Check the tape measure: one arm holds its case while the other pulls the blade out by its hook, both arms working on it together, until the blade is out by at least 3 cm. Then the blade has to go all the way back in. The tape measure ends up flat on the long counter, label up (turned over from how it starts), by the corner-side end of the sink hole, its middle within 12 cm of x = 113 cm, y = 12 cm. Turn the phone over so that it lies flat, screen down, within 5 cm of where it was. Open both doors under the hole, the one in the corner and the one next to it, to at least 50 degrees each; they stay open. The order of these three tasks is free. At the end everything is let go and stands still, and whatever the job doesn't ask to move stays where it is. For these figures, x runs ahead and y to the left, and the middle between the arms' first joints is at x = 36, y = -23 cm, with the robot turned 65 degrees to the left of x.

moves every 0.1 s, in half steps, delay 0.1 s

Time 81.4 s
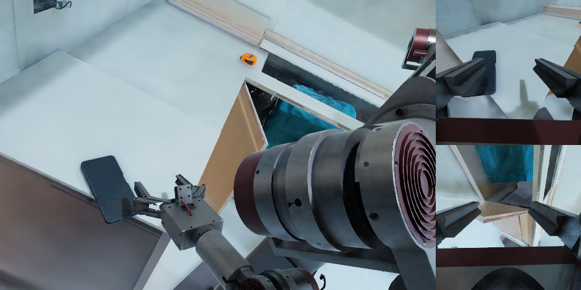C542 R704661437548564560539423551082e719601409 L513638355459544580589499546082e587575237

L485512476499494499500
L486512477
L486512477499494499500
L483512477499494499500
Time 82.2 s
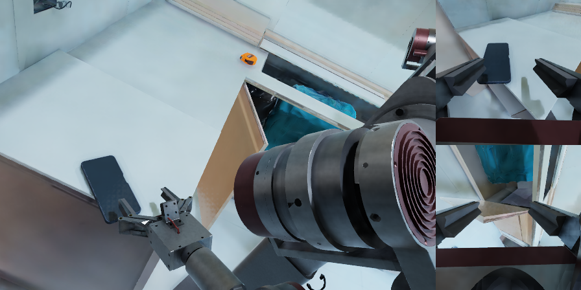C542 R704661437548564560539423551082e719601409 L508642347454545576585499552082e589573237

L490510484500496500500
L492508486e510498507
L493508487500496500500
L494506489
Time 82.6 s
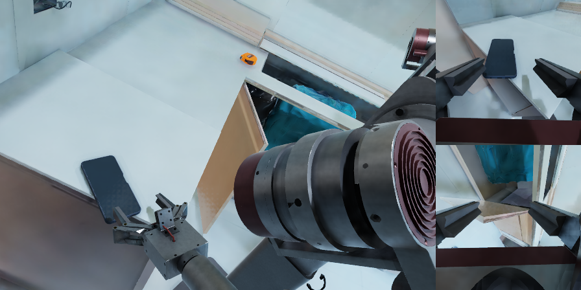C542 R704661437548564560539423551082e719601409 L506645343452546575584499555082e590573238

L494506491
L494506491499498501500
L494504491
L496504493500498500500
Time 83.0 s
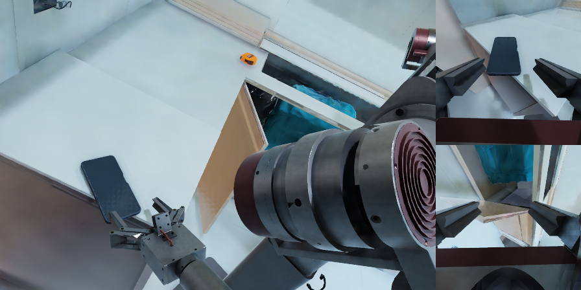C542 R704661437548564560539423551082e719601409 L505646341451546574583500555082e591573238

L494504494
L496504496499498499500
L497502494
L497502494
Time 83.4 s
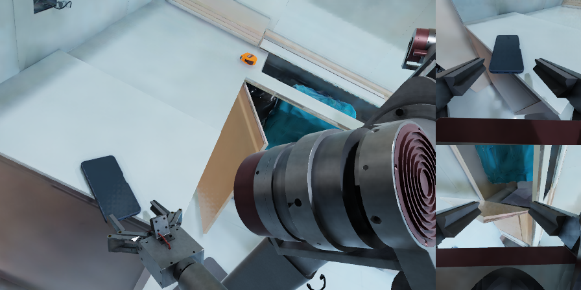C542 R704661437548564560539423551082e719601409 L504647340450547573583500556082e591573238

L496502496
L497502497
L499502496500498500500
L499502496
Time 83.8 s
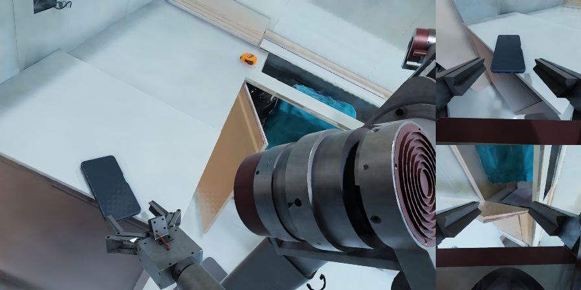C542 R704661437548564560539423551082e719601409 L503647339450547573582500557082e591573238

L497504497
L497504497
L497502497
L497502494
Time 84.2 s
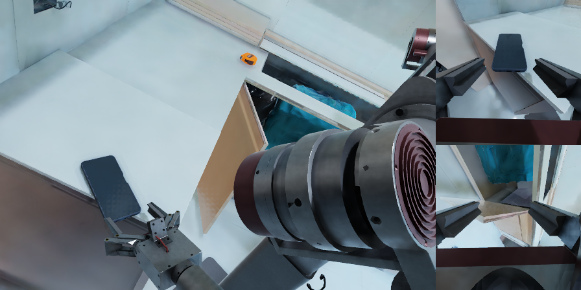C542 R704661437548564560539423551082e719601409 L503647339449547572582500557082e591573239

L497502494500498500500
L497502497
L499502499
hold
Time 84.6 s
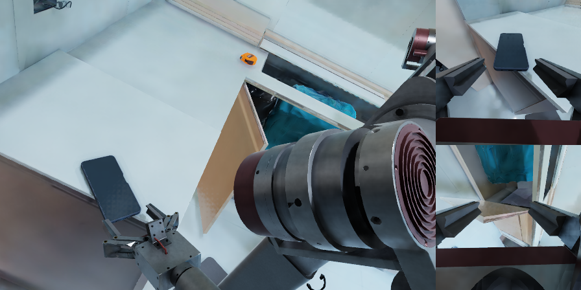C542 R704661437548564560539423551082e719601409 L502648338449547572582500558082e591573239

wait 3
L499510504
L499518510
L499518510500502503500
L496514510
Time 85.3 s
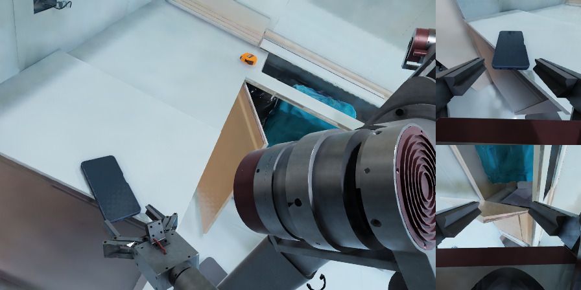C542 R704661437548564560539423551082e719601409 L502651339449547572582501557082e591575240

L493510513
L491508514
L493508510
L493504510
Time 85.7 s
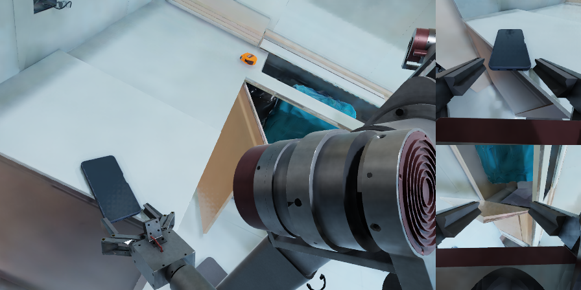C542 R704661437548564560539423551082e719601409 L501653341449547572582501557082e590579241

L491502511
L493502513
L493500510
L494500508
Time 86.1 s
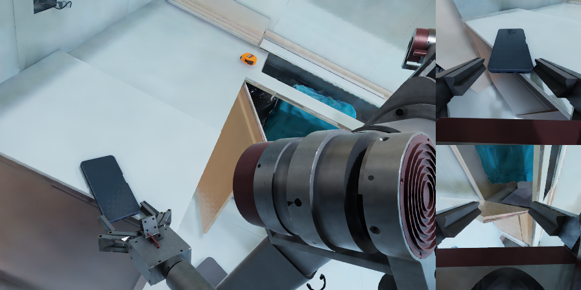C542 R704661437548564560539423551082e719601409 L499653343449547572582501558082e589581242

L496500507
L496500507
L497500506
L497500506
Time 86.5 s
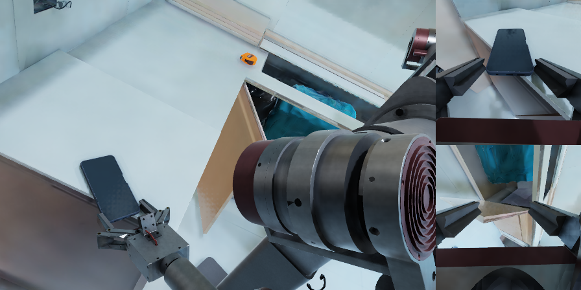C542 R704661437548564560539423551082e719601409 L499654344449547572582501558082e588582242

L497500506
L497500506
L496502504
L496502504
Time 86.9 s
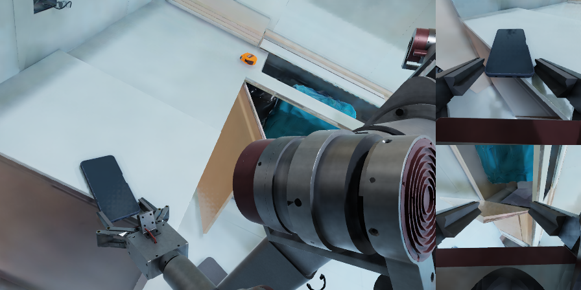C542 R704661437548564560539423551082e719601409 L498654345449547572582501558082e587584242

L497500506
L499500504
L497500503
L497500503
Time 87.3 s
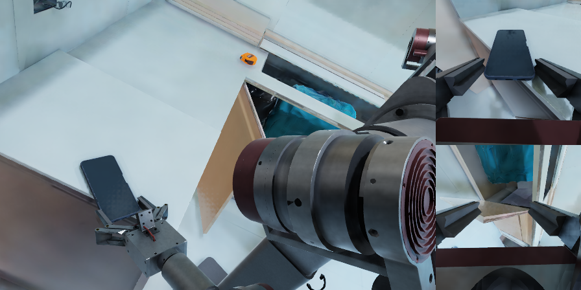C542 R704661437548564560539423551082e719601409 L497654346449547572582501558082e587584243

L497500506
L497500506
L497500506
hold
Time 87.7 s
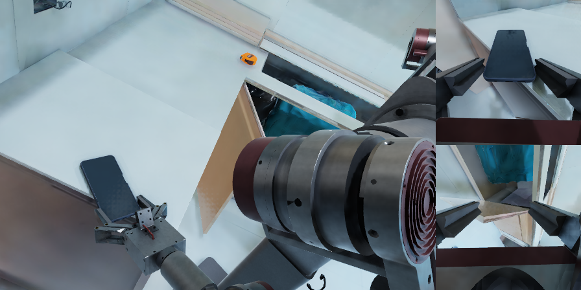C542 R704661437548564560539423551082e719601409 L497654347449547572582501558082e586585243

hold
hold
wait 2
L500500500500500500460
L500500500500500500460
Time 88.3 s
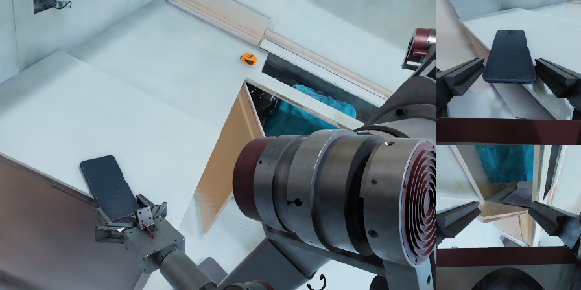C542 R704661437548564560539423551082e719601409 L497654347449547572582501558081e586586243

L500500500500500500460
L499500499500500500460
L500500500500500500460
L500486500
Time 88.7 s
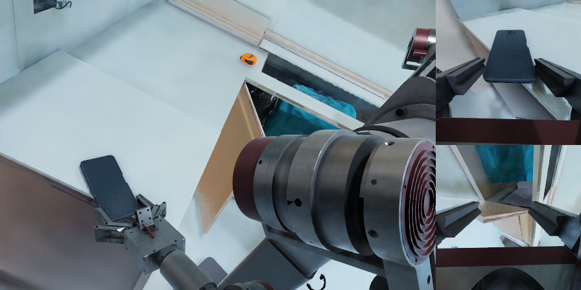C542 R704661437548564560539423551082e719601409 L497654347449547572582501557080e585585243

L500470500
L497458506510506504490
L493454513520512509490
L490452516523516511490
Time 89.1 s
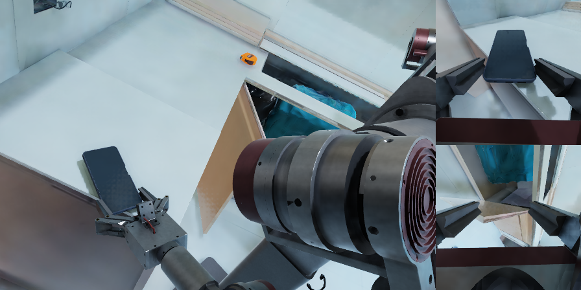C542 R704661437548564560539423551082e719601409 L496647349450542576583500555080e584584240

L490452516521516513490
L490450516523516514490
L491450517524514513490
L491448517524514513490
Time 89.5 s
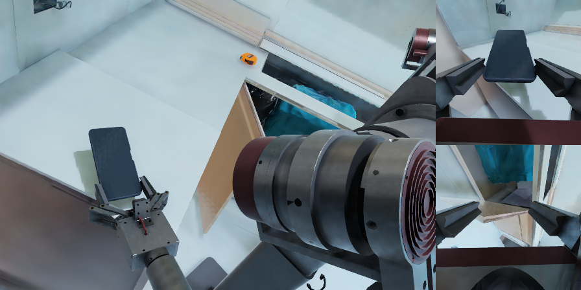C542 R704661437548564560539423551082e719601409 L495638352456525586589499545080e576586236

L489448517524516513490
L493468510497516548490e472516497
L496488504469512585490
L499498501462510592490
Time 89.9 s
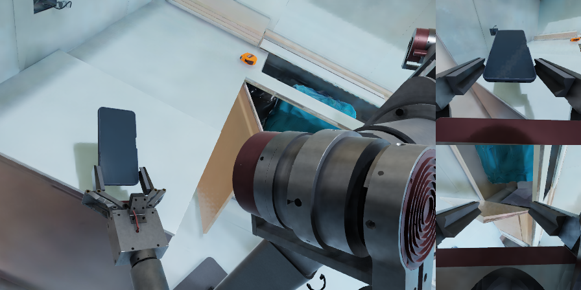C542 R704661437548564560539423551082e719601409 L493630354462511592589532533080e571590236

L500500500463510593490
L500498500463512593490
L499498501463510593490e514508517
L499498501462510595490e513508516
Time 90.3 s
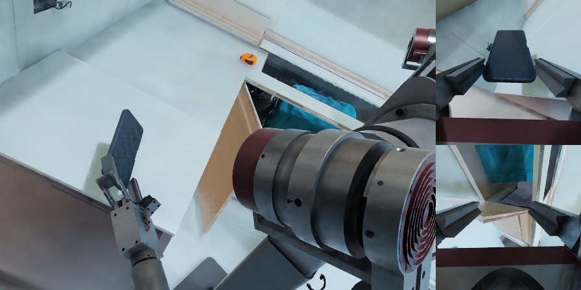C542 R704661437548564560539423551082e719601409 L493630354462511592552585511080e575592240

L500500500463510590490
L500498500463512593490
L499498501463510593490
L499498501463510593490
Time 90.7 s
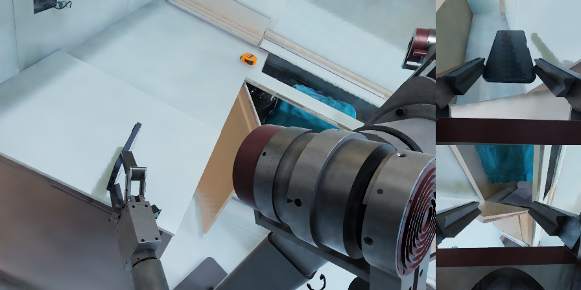C542 R704661437548564560539423551082e719601409 L493630354462511592473594478080e579594245

L499498501462510592490e506504509
L499498501463510593490e501500501
L501498501463512590490
L500498500462510592490
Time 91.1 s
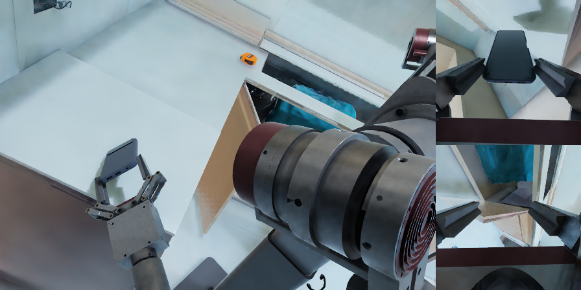C542 R704661437548564560539423551082e719601409 L493630354462512592419543461080e581596248

L500498500463510593490
L499498501480506551490e500502503
L499498501496502510490e492496489
hold
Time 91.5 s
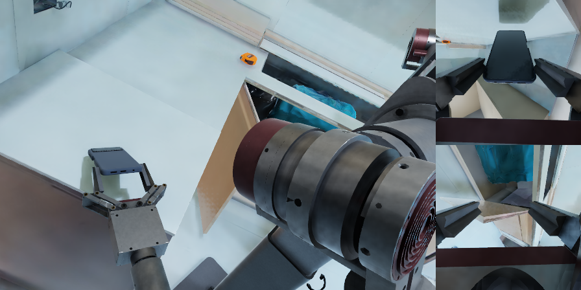C542 R704661437548564560539423551082e719601409 L493630354462512592408501461080e583597251

hold
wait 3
L501512501
L501524501
L501520501
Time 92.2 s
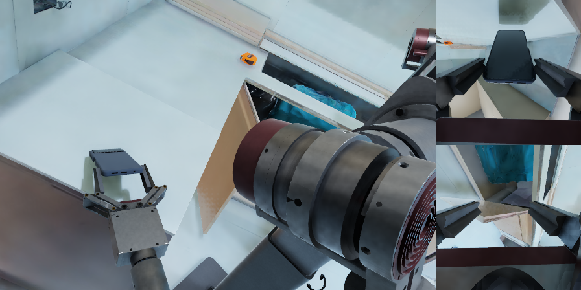C542 R704661437548564560539423551082e719601409 L494632354462512592407500462080e582597251

L500518500
L501524499499498499490e486494480
L501520499e483490472
L504522490490500493490
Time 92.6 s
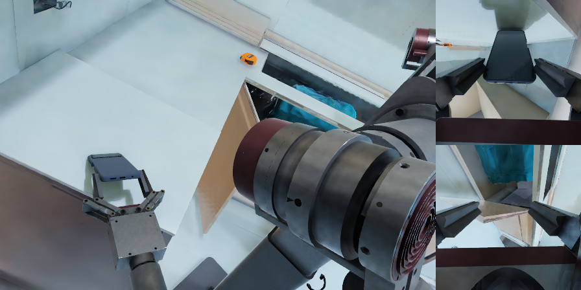C542 R704661437548564560539423551082e719601409 L493636354461512591408500461080e581597250

L504526487482502493490
L506522489483502494490
L506522489483500494490
L506526486482500493490
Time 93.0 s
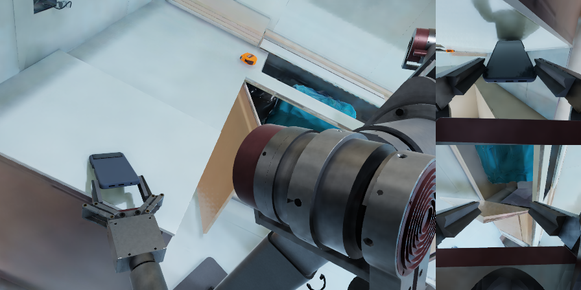C542 R704661437548564560539423551082e719601409 L494640353462523590408501461080e578593243

L506524486483500494490
L504522490484500496490
L504520493484500496490e462476459
L503520492484502496490e456476459
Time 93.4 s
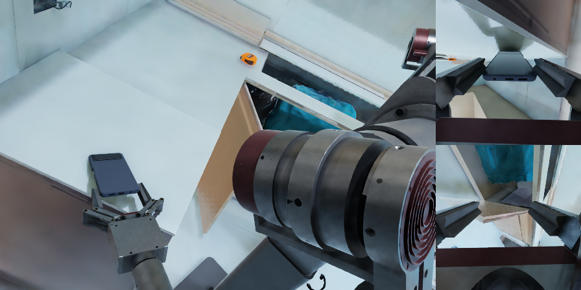C542 R704661437548564560539423551082e719601409 L495644351463534586408501461080e575589238

L504520490489502494490
L504516493490502499490
L503514494492500497490
L501514496492500497490
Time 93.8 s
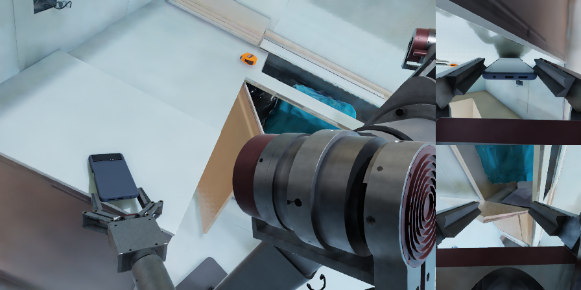C542 R704661437548564560539423551082e719601409 L495647349465542584408501461080e568586232

L501512496492500497490e462486479
L501512496493500499490
L501512496493500499490
L500508497
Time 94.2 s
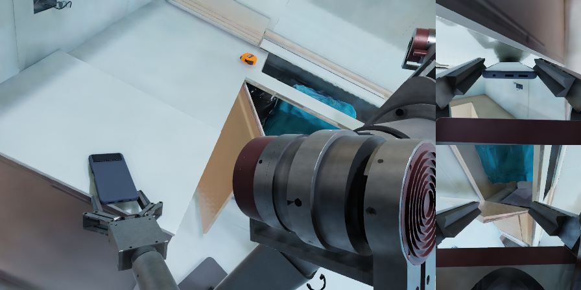C542 R704661437548564560539423551082e719601409 L496650349466548581408500461080e561584228

L500506497496502499490
L501506499e480494491
L501508499
L501508499499498499490
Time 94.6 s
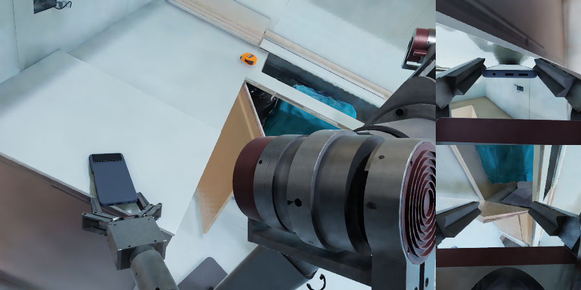C542 R704661437548564560539423551082e719601409 L496651348467549580408500462080e558583227

L499506499
L500506497497500500490e483496494
L499506499e482496493
L500506500497500497490
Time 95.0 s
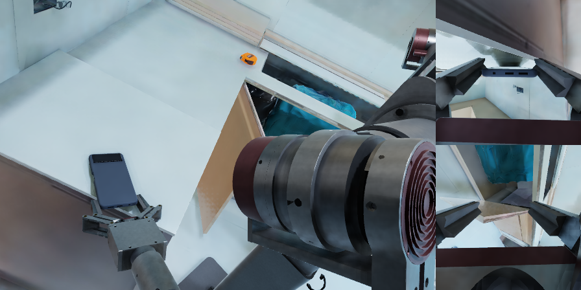C542 R704661437548564560539423551082e719601409 L496653348467551580408500461080e557583227

L501504499e483496494
L501504499
L500506497
L499506499499500499490
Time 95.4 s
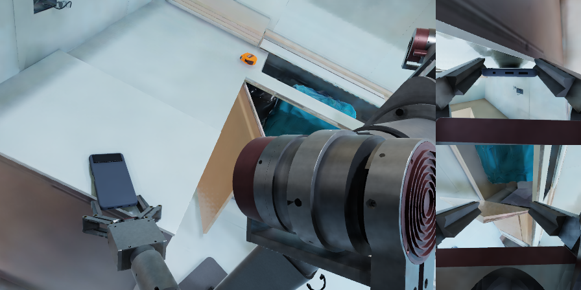C542 R704661437548564560539423551082e719601409 L496653348467552579408500462080e556582226

L500506500e480496494
hold
Le489496497
Le487496496
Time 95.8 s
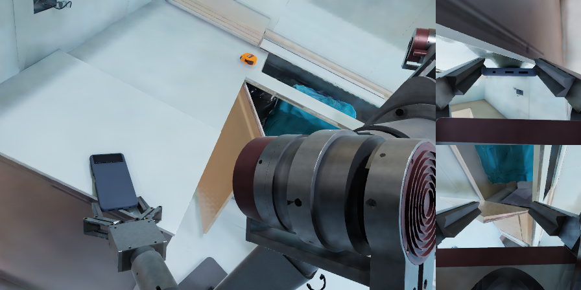C542 R704661437548564560539423551082e719601409 L497654348468552579408502461080e555582226

Le489496497
Le489496497
Le489496497
Le489496497
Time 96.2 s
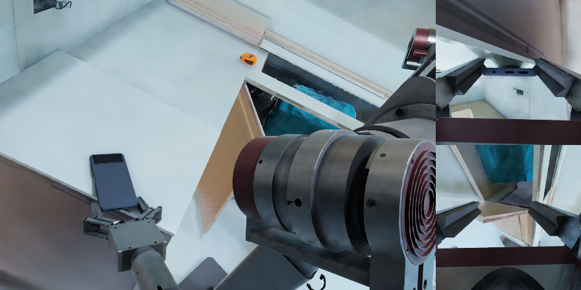C542 R704661437548564560539423551082e719601409 L497654348468552579408501461080e554582226

L500500500497500500514e476492493
L499500499496500499500e465488490
L503488489
L509474480
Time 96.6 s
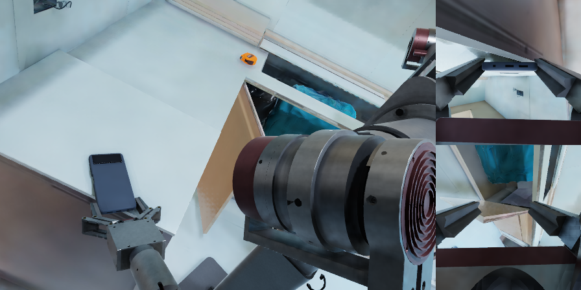C542 R704661437548564560539423551082e719601409 L496654347468554578408500462081e551580224

L511448475
L513426473
L511414475
L511408477
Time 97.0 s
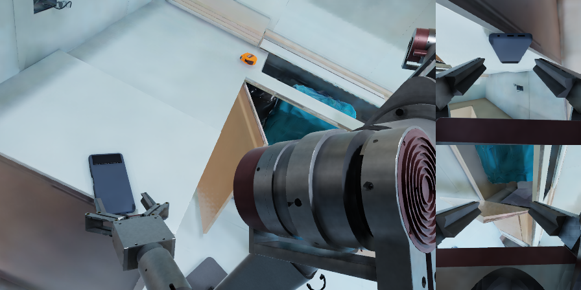C542 R704661437548564560539423551082e719601409 L498641343468553578408500462081e552570220

L509446486
L506488494
hold
hold
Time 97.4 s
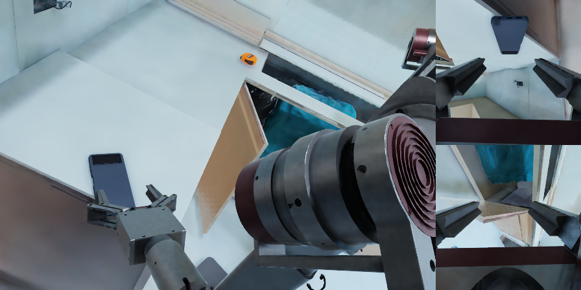C542 R704661437548564560539423551082e719601409 L499632341468554578407499462081e550560216

hold
hold
hold
hold
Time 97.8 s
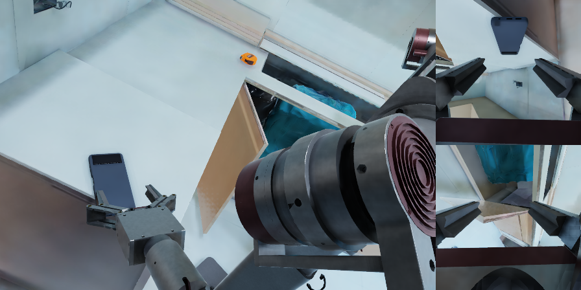C542 R704661437548564560539423551082e719601409 L499632341468554578408500461081e550559216

hold
hold
hold
hold
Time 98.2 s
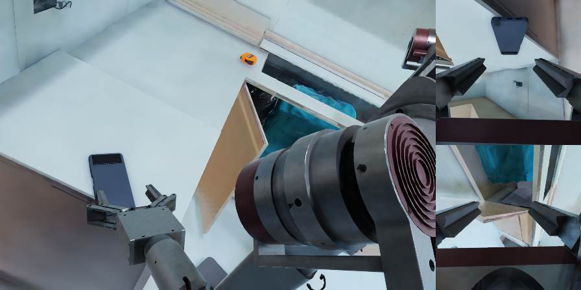C542 R704661437548564560539423551082e719601409 L499632341468554578408500461081e549559216

hold
hold
hold
hold
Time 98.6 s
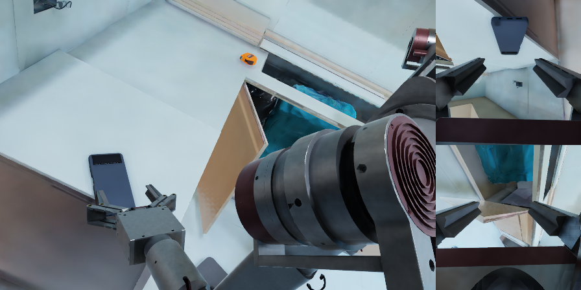C542 R704661437548564560539423551082e719601409 L499632341468554578408500461081e549559216

hold
hold
hold
hold
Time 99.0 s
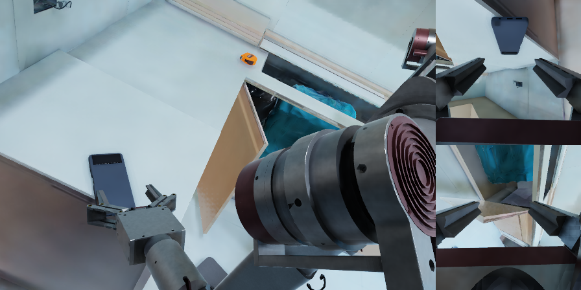C542 R704661437548564560539423551082e719601409 L499632341468554578408500461081e549559216

hold
hold
hold
hold
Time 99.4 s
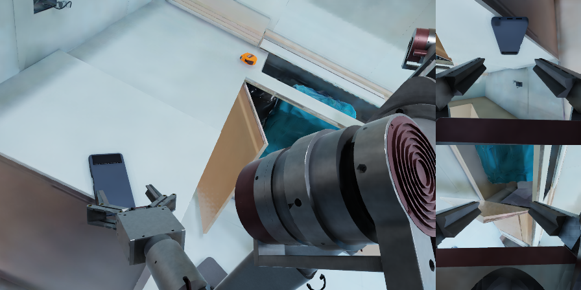C542 R704661437548564560539423551082e719601409 L499632341468554578408500461081e549559216

done
